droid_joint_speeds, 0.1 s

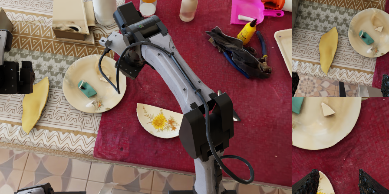R joints 29 118 112 -71 -4 -29, 387 -5 147, 15 16 -98, 84 -55 4, 46. L joints 11 77 99 -85 7 10, 275 265 313, 47 -3 -88, -2 -100 2, 94. Camera -10 -9 903, 37 -5 -93, -1 -100 5

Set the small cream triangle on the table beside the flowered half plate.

[0.11, 0.60, 0.68, -0.18, -0.13, -0.35, 0.53, 0.00, 0.00, 0.00, 0.00, 0.00, 0.00, 0.00]
